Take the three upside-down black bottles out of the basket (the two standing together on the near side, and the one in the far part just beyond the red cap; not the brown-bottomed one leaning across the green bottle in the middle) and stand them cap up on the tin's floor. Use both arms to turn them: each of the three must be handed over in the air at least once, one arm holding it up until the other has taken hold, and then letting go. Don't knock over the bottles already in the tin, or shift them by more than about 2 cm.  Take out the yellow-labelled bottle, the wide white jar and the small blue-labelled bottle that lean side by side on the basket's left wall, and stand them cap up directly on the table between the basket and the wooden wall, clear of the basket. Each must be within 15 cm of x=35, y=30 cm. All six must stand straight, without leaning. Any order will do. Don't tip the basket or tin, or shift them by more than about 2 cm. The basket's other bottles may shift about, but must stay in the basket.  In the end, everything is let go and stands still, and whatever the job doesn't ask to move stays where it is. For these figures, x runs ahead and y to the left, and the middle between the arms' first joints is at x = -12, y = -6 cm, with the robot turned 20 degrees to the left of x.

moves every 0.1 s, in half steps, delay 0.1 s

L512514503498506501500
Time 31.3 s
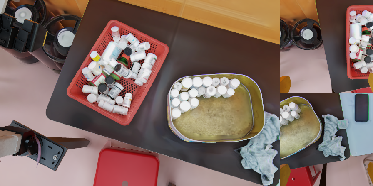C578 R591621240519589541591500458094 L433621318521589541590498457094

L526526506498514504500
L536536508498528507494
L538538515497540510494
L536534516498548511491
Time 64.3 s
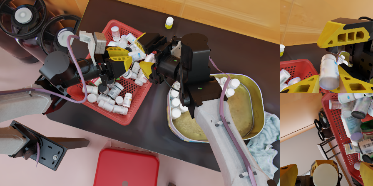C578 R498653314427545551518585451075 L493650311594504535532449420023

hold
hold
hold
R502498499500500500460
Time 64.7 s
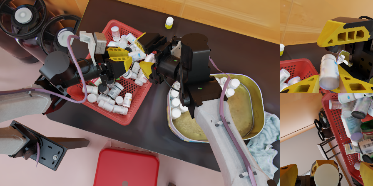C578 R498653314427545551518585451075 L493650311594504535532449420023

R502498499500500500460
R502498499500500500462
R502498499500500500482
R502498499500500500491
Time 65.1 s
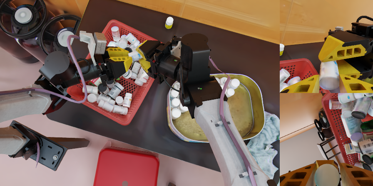C578 R498653314427545551518585451026 L493650311594504534531448420023

R502498499500500500495
R500498497500500500495
R500498497500500500495
R500500497500500500505 L500500500500498500526
R500500497 L500500500502498499526
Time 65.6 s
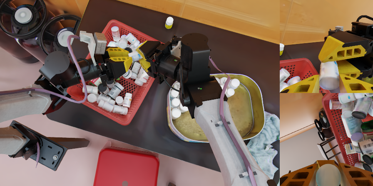C578 R498653314427545551518586451024 L493650311594504534531449420028

R502498499 L498500501500498500515
hold
R500496500
R500496500
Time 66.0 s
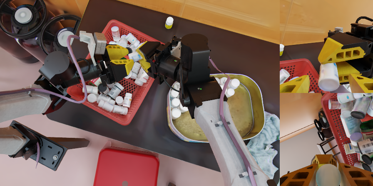C578 R498653314427545551518585451024 L493650311594504534531449420048

R512498506 L484504495
R527500513 L467504489496498501500
R537504527509492491500 L458506486485490506500
R547506540518488484500 L458506493471480511500
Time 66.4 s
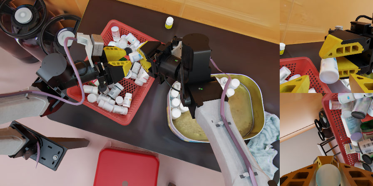C578 R499653314427545551518586451024 L490650309593504536532449420048

R541512547527482476500 L466516498459474515500
R532538541525476470500 L471536504448470520500
R521560532522474466500 L474556509440468526500
R520564530521474465500 L474556512438466528500
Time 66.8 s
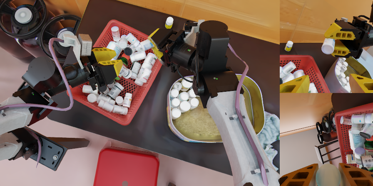C578 R507647321429543555529590468024 L485646308589511545542442430048

R521558529524474465500 L473544514440464526500
R525550531527474466500 L469540512442464525500
R526550533527474466500 L468540511442464525500
R526552533527474466500 L466542508443462524500
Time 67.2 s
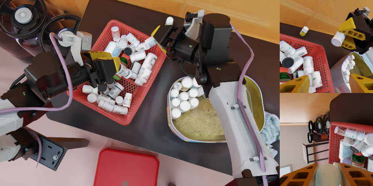C578 R510650326430546555546587485024 L482648309579531552557433453048

R525554534526474464500 L466540505443462524500
R525556531526474464500 L465536503445462523500
R526556533526474464500 L464532504445462523500
R528558532524476465500 L464536504446462524500
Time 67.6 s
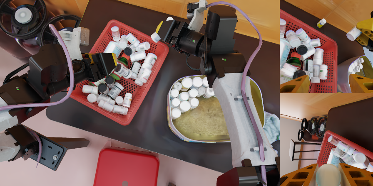C578 R514650331432548556560580506024 L479650311567549555569431478048

R529560533524476465500 L464542502444464526500
R529562533524476465500 L462544498444464526500
R529564533526476464500 L462540495444464526500
R528568532526476464500 L461536494444462526500
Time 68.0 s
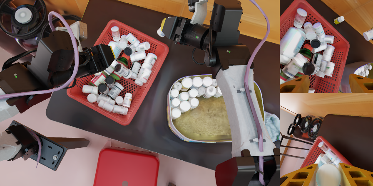C578 R518652336433548557570566526024 L476651312554567551576436504048

R530570530525478462500 L458536493444462526500
R527572530524478465500 L454536494446460524500
R527576530524478465500 L452538493446460527500
R526578528524478465500 L453536490446460527500
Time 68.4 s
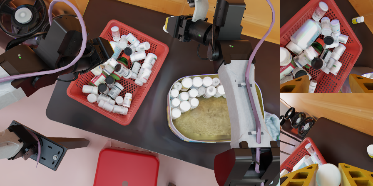C578 R521654341436549558576548543024 L473653313540582542579446529048

R526582526526478464500 L456534487446462527500
R525584524526478464500 L454534484446462527500
R521584522526478464500 L454536481446462527500
R518584524528478464500 L456538477443462527500
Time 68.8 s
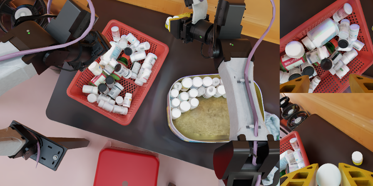C578 R525660344438551559577529557024 L470655315526592529577462551048

R515594521530478466500 L461538474442462525496
R513602521531478468500 L464536472442462525500
R511598515520486476500 L469528468455472520500
R510602510509492486500 L471530467457474519500
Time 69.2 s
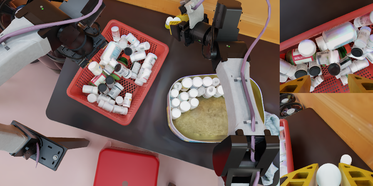C578 R526665346439550561574507567024 L467659316514598513570481569045

R509600509501496492500 L471532467460476519500
R508598507 L474534472461476518500
R506592505 L476532473467480516500
R506588501493498498500 L479528471472486513500
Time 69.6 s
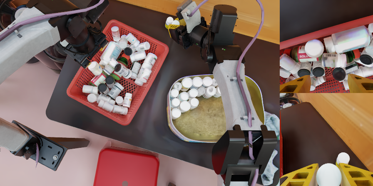C578 R526671347440550563572500569024 L466663315509600502564493576045

R506582501494500499500 L482526476478490511500
R506580498493500500500 L484528477481490509500
R506580498492500499500 L484532477483492510500
R506576498492500499500 L482538476483492510500
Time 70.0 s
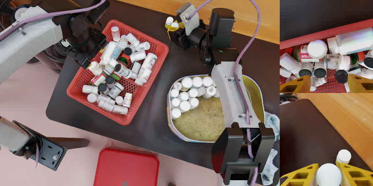C578 R526674347440549563572499570024 L465664315508600499563495578045

R504576499492500499500 L484538477483492510500
R506578498490500500500 L484536477483492510500
R505578496490500500500 L485528479484492509500
R505576496490500500500 L485526479484494509500
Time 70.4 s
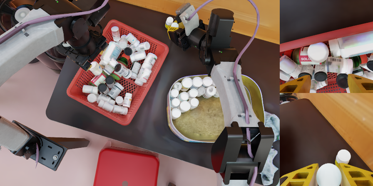C578 R526675348440549563572498570024 L465667315508600499562496578045

R505572496490500500500 L484522477483494510500
R505570496490500500500 L484520477483494510500
R506570495490500500500 L484520477483494510500
R505564494490500500500 L484520477483494510500
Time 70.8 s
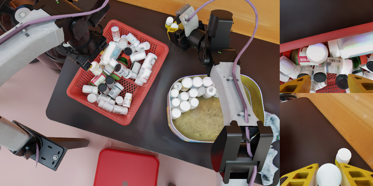C578 R526678348440549563572498570024 L465667315508600499562496578045

R504542495493500500500 L484518477484494509500
R502514499 L486510481489496508500
R498492501 L489504485494496505500
R497488502 L494502492
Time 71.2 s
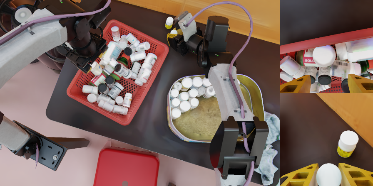C578 R527686347440552561572502569024 L464670313505600494560502580045

R498488501 L496502495
R498490501
R498490501
R498490501
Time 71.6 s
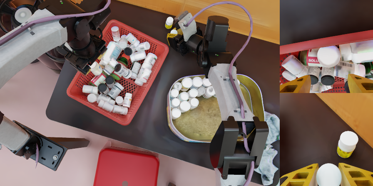C578 R527686347440552561572502569024 L463670312504600492559504580045

R498490501
R498490501
R498492501
R498492501
R498492501
R498492501
R498492501
R498492501
R498492501
R498492501
R498492501
R498494501 L498506504
R498496501 L496514505
R498498501 L495522506
R501502502 L494524509
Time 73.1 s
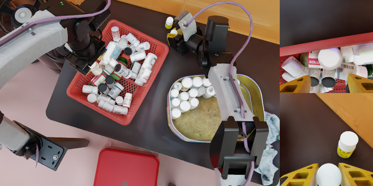C578 R527686347440552561572502569024 L463671311504600492559505580045

R501504502 L500526510
R501506502 L501524509
R500506500 L503518508
R500508500 L504518505
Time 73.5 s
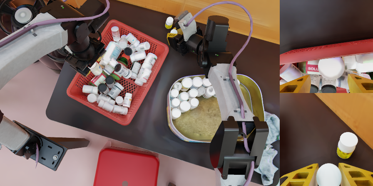C578 R527686347440552561572501569024 L462675312504600492558504581045

R500510500 L504520505
R499512498 L502518503
R499514498 L504518502
R500516497 L504518502
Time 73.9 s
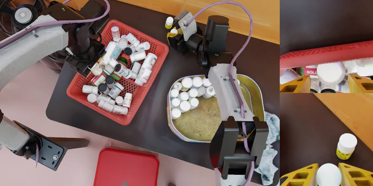C578 R527685347440551562572501569024 L462676312505600493558503581045

R500516497 L506520501
R500518497 L504518499
R499518496 L506516501
R500518497 L503512500
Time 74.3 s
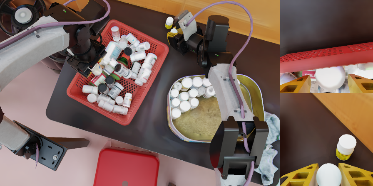C578 R527685348440551562572500569024 L462678312505600493558503581045

R499518496 L503510500
R499518496 L503510500
R499518496 L503510500
R502518496 L503508500
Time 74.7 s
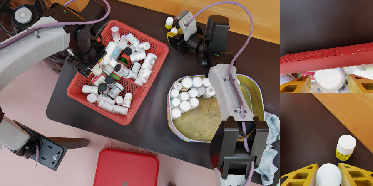C578 R527685348440551562572500569024 L462678312505600493558503581045

R502516496 L500506500
R500514497
R499514498
R499510498
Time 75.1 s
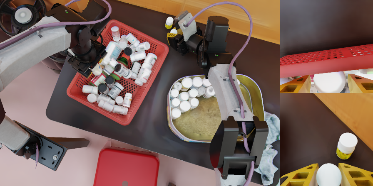C578 R527686347440551562572500569024 L462679312504600492558504581045

R502510499
R502508499
R500504500
hold
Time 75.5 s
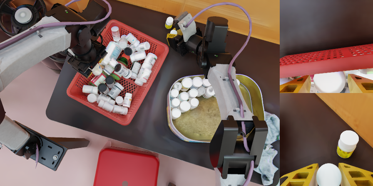C578 R527687347440551561572501569024 L462679312504600492559504581045

hold
hold
R500502500500500500519 L500500500500502500482
R500502500500500500519 L500500500500500500482
R500500500500500500512 L500500500500500500491
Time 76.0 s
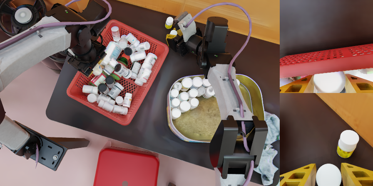C578 R527687347440552561572501569036 L462679312504600492559503581035

L500500500498500501494
L500500500498500501494
L500500500498500501494
R503478498 L500482500500500500504
R505460496 L500462500
R509428491 L501428504502504499500
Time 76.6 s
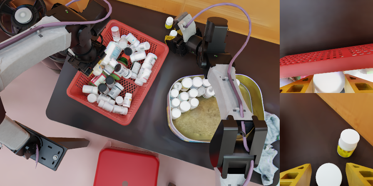C578 R527687347440552561572501569042 L462679312504600492559504580034

R512392486 L503400508506510498500
R514366475506496505508 L501408512509518496500
R515338467514492509508 L495428511510524497500
R510358473516492508500 L490454503507520500500
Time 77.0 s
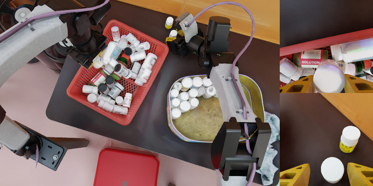C578 R528683344439553559572505570047 L465668315506600495563500577034

R508370467516490508500 L491456509512522499500
R503412473512492506500 L494462509512516499500
R500428448510490510506 L496462518516520495500
R501424433515488511506 L498464524519524496500
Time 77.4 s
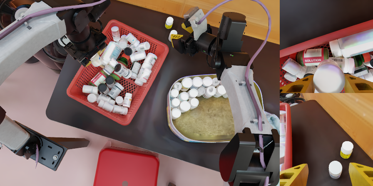C578 R530671340435548559569505572051 L464666316505600495571500570034

R503408419521486515500 L500462530522528494500
R504396448527488513500 L502460530522524494500
R502390449531488512505 L504462536524524492500
R498402440531486515505 L503462542526526491500
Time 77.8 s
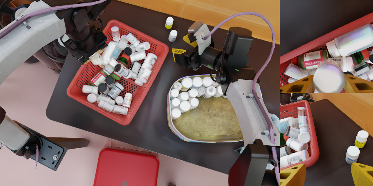C578 R530669328429543556565510575056 L465665317505600498579497561034

R496416416526484516500 L504462546527528490500
R498422440524488512500 L502464540524522492500
R499418441527488513506 L505464541526524491500
R499418434526488516506 L507466544526526491500
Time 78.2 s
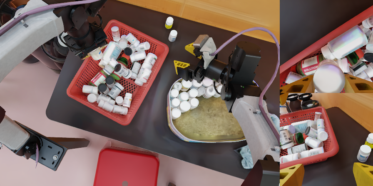C578 R530665317423535554560509580061 L465664321507600502586492550034

R498422415525486517500 L507466550529530492500
R498424437522488514500 L505466544524522492500
R498422437525488514505 L506468545524524492500
R498424430523486515505 L507470547527526493500
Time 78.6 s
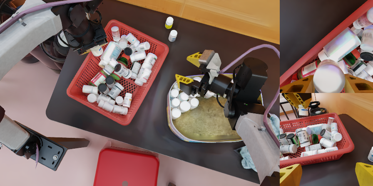C578 R530661306418526552555508583066 L465663324510599506592489538034

R500430411522484516500 L509472550527530493500
R501434433521488512500 L507474544524524492500
R501434433522488514505 L509476546524526495500
R499436427522486514505 L509476550525528494500
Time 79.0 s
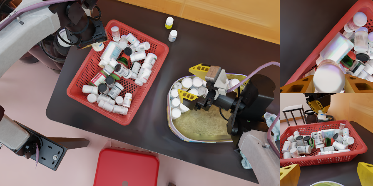C578 R531657295414516548550507587071 L466663327513599511596485525034

R499438414521486515500 L512478553525530494500
R500434411521486515500 L513480562528536494500
R498432410522488514500 L515482568528542494500
R498440432519490509500 L515482558525536494500
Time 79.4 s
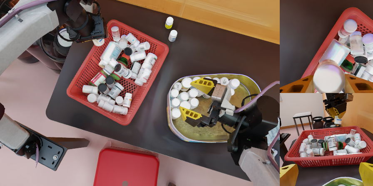C578 R531654282410507544544507589074 L466662332515598516598484509034

R499444441518494504500 L518480559525538494500
R500444446516496501500 L519478560527544493500
R501456457510498500500 L522476568529550492500
R501464474507500500500 L521478573529554492500
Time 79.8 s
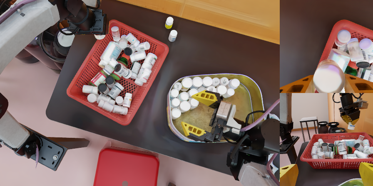C578 R530649272408501540540504592074 L467663338518597519598484488034

R501474492 L523478575530556493500
R502482496 L526476573530558493500
R502482496 L526476570528558494500
R502482496 L525474568527558493500
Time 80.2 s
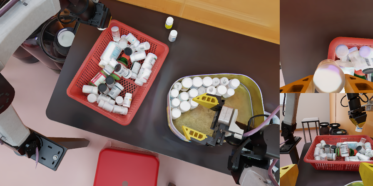C578 R530647271408501539539502592074 L469664346523595521592486462034

R502484496 L522478568525558494500
R502490499 L520482565524560495500
L519488560522560496500
L518492556519560496500
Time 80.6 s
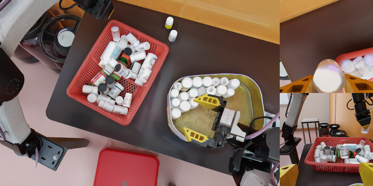C578 R530645270408500539539500592074 L471664356530593522578490438034

R501504502 L518498551516560495500
R502502503 L517502547516560495500
L515510541514562495500
L515516534512562496500
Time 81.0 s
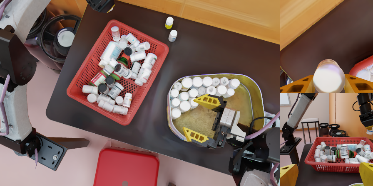C578 R530645270408500540540501592074 L473667364534592518558494419034

L514534529511560495500
L511546519508558494500
L508536511507544492500
L509530509507528492500
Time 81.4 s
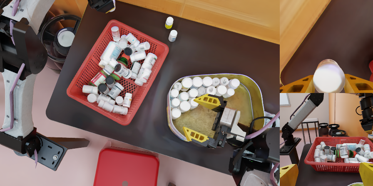C578 R530645270408500540540501592074 L474675367537592509534496406034

L509520509507516490500
L510518510509510489500
L509518513509506489500
L511502519511504487500
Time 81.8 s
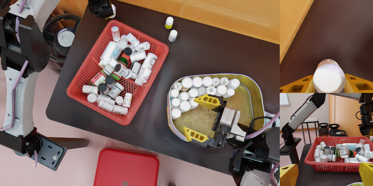C578 R530645270408500540540502592074 L473683366537593504525495403034

L514492522512502486500
L513490521511502487500
L509496516509502489500
L509496516509502489500
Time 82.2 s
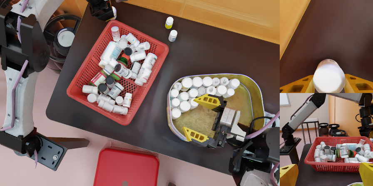C578 R530645270408500540540502592074 L473686367537593505524496403034

L508500514507502490500
L509496516507500490500
L509490516509500489500
L508488514506500488500
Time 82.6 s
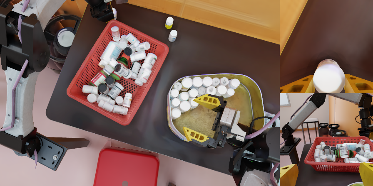C578 R530645270408500540540502592074 L473688367537593506524496403034

L509488513507500490500
L509488513506500491500
L509488513506500491500
L509488513507500492500
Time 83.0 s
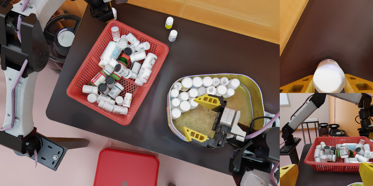C578 R531645270408500540540501592074 L473688367539592506524496403034

L507488510505500494500
L504488505
L504488505
L502488503
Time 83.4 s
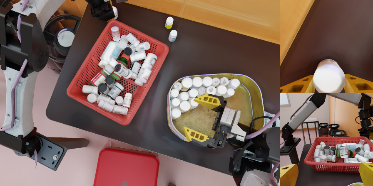C578 R531645270408500540540501592074 L474688368541591507524497403034

L500490500
L499490498
L499492498
L499492498
L499492498
L499492498
L499492498
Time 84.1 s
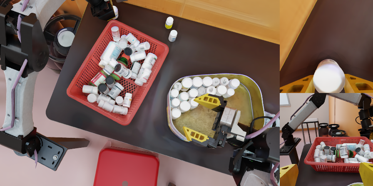C578 R531645270408500540540501592074 L475688368541591508524498403034

L500492500
L500492500
L501492502
L501492502
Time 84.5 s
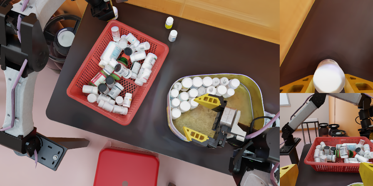C578 R531645270408500540540501592074 L474688368541591507524497403034

L501494502
hold
hold
hold
